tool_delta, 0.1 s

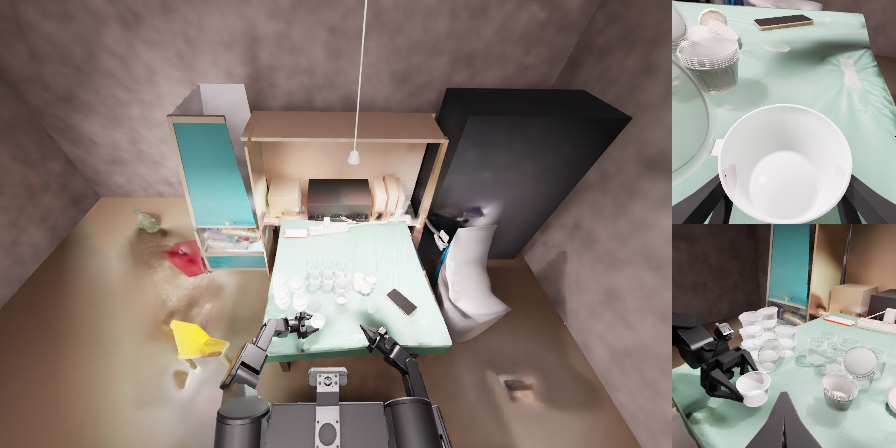R 130 1103 460, -75 -1 67, 67 1 75, 0. L -76 1264 543, 92 30 27, 29 -2 -96, 60. Camera 1305, 1 72 69, 100 -2 0

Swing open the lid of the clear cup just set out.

R500502500500499499500 L491500504500499500498
